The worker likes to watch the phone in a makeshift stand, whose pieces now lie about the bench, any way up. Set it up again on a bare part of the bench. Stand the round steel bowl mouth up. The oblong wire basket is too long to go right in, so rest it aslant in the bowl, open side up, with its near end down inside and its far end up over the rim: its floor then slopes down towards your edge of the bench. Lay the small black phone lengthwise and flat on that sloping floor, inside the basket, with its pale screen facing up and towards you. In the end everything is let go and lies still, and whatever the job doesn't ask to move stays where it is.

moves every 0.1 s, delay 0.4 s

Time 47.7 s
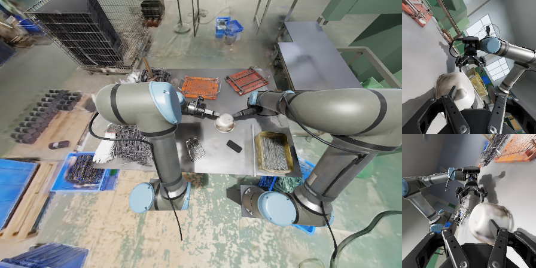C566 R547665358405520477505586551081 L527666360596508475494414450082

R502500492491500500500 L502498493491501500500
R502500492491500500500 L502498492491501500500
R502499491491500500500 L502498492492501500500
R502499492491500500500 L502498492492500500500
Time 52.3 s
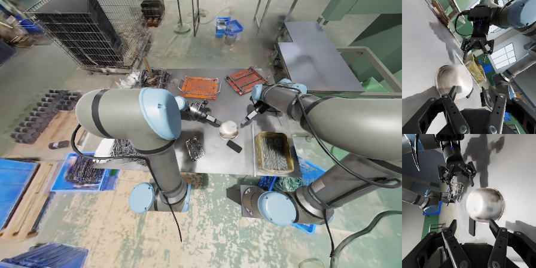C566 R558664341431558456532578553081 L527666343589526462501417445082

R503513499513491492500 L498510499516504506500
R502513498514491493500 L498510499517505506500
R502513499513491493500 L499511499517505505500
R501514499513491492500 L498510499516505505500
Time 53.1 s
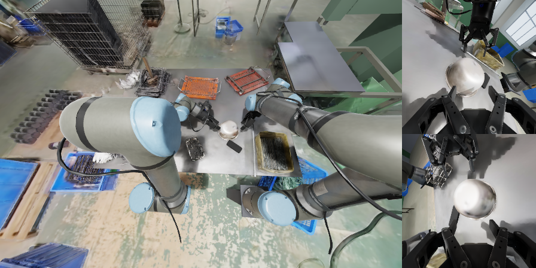C566 R560673340453582468529549582081 L526674343579553469502447415082

R500513500513491492500 L501511499516504505500
R499514500513491492500 L501511499516504505500
R499513500514490493500 L501511499517505505500
R498513500513490492500 L501511500517505505500
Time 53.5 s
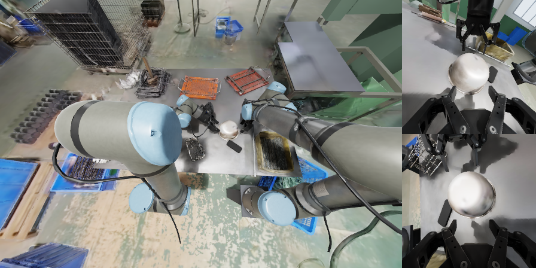C566 R561678340465591479523531592081 L525678343574564477501466406082

R498512501512491493500 L502511500515504505500
R497513501511493493500 L503511500513503505500
R497511501507496497500 L503511500508502503500
R496509500503498498500 L502509499504501501500
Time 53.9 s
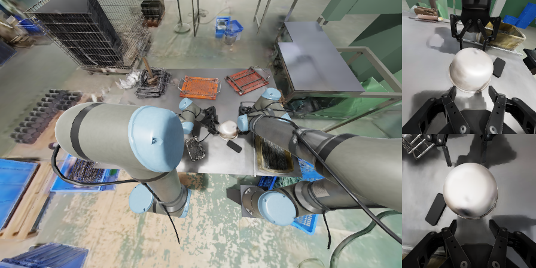C566 R561683340476597491514513598081 L526682342568572487497485401082

R498505503 L502505501
R499503503 L502502503
R501501507 L502500507
R502501508 L501500508
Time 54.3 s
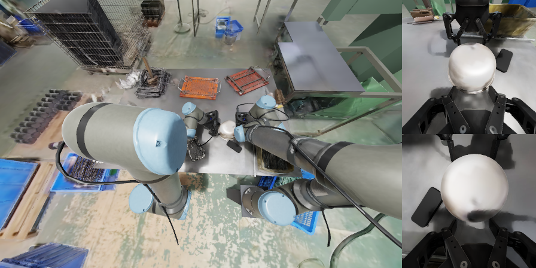C566 R560687340483598501507500600081 L527686343564577495493500400082

R502501511 L502500510
R502501512 L502500512
R502501513 L503500514
R503501513 L503499513
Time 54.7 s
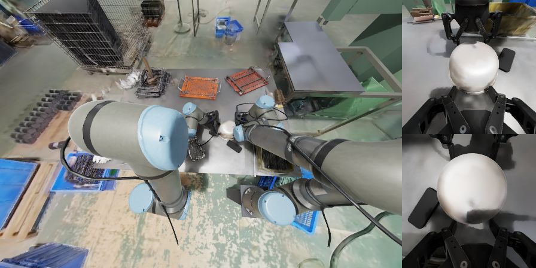C566 R560688342483599501507500600081 L527687344564577496493500400082

R503501513 L503499513
R503501514 L502500513
R502502514 L502500514
R502502514 L502500513
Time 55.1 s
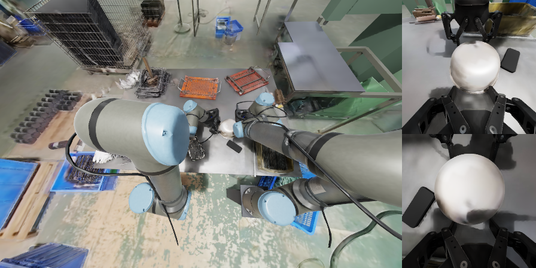C566 R561688346483599501507500600081 L528687348564577496493500400082

R502501513 L503500514
R502501513 L503500513
R501501508 L502500509
R501501508 L501500507
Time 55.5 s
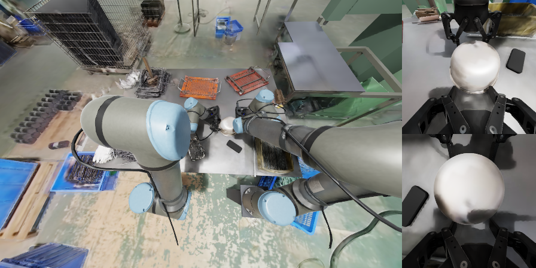C566 R562688351483599501507500600081 L529687353564577496493500400082

R501501508 L501500508
R502501509 L502500509
R501502508 L502500508
R501501507 L501500507
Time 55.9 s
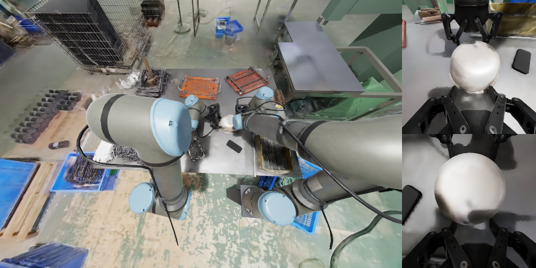C566 R563688355483599501507500600081 L530687357564577496493500400082

R501501508 L501499507
R501501506 L501499506
R501502506 L501500506
R500501505 L501500506
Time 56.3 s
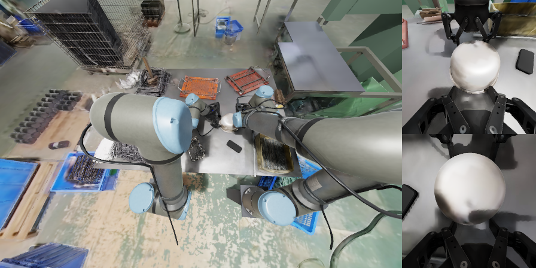C566 R563688358483599501507500600081 L530687360564577496493500400082

R501501505 L501500505
R500501504 L501500505
R501502504 L501500504
R500501504 L501500504
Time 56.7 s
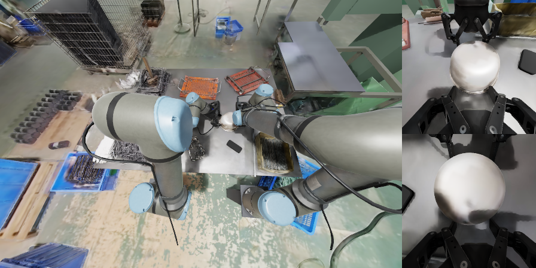C566 R564688360483599501507500600081 L531687362564577496493500400082

R500501503 L500500502
R500501503 L500500503
R500502503 L500500503
R500502503 L501499503
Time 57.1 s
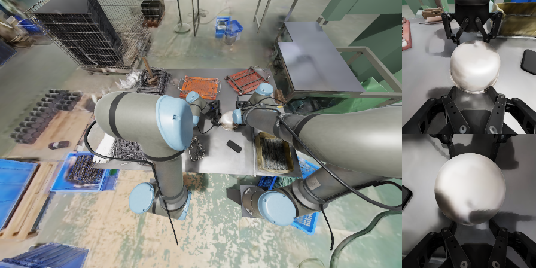C566 R564688361483599501507500600081 L531687364564577496493500400082

R500501503 L501500503
R500501503 L501500503
R500501503 L500500503
R500502503 L500499502
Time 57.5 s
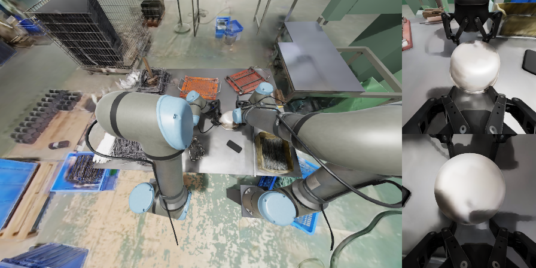C566 R564688362483599501507500600081 L531687365564577496493500400082

R500501503 L500500503
R500501503 L501500503
R500501503 L501500503
R500502502 L500499502
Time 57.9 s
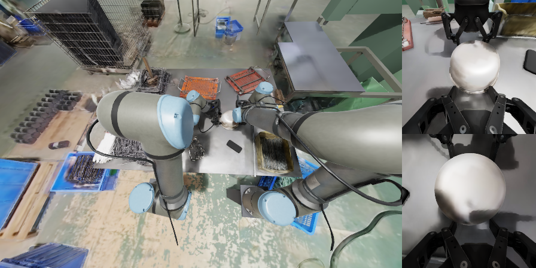C566 R564688363483599501507500600081 L532687366564577496493500400082

hold
hold
hold
R503501499500500499500 L497499500
